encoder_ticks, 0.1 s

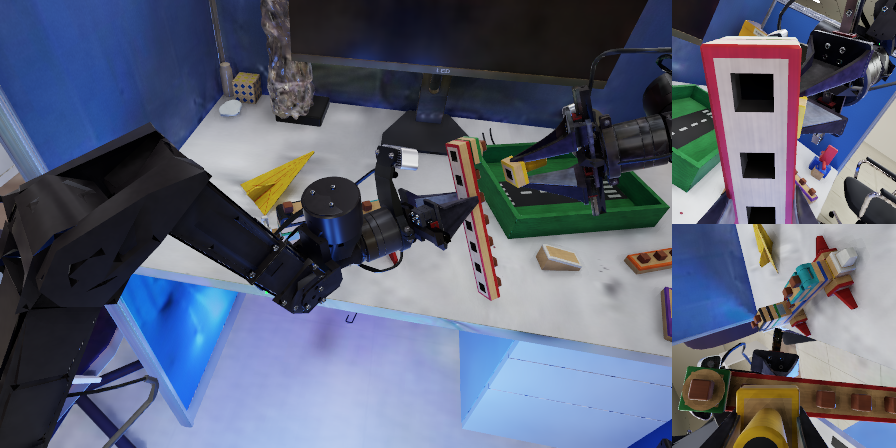R joints -16 102 87 -72 -61 10, 368 -240 215, 24 84 -49, -27 -42 -86, 31. L joints -47 127 66 70 21 -30, 345 -166 180, 36 -92 16, -84 -24 49, 31. Camera -57 8 536, 71 -2 -71, 0 -100 3
1863,3209,3041,1233,1355,2167,31,1519,3495,2803,2849,2286,1704,31

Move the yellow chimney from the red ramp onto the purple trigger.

1827,3195,3023,1250,1403,2127,0,1522,3487,2782,2861,2289,1702,0
